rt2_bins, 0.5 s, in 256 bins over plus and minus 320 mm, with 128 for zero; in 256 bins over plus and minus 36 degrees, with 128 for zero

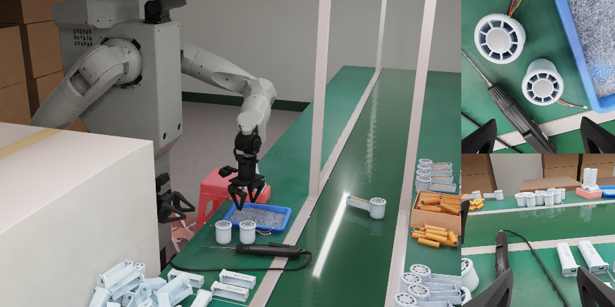R 348 -344 167, 99 -6 -9, -6 -100 -5, 55. L 478 -169 141, -1 0 -100, 35 94 0, 71. Camera 966 -1654 883, -32 88 -34, 94 34 0

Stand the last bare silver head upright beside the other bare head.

0 128 128 128 128 128 128 99 128 128 128 128 128 128 51
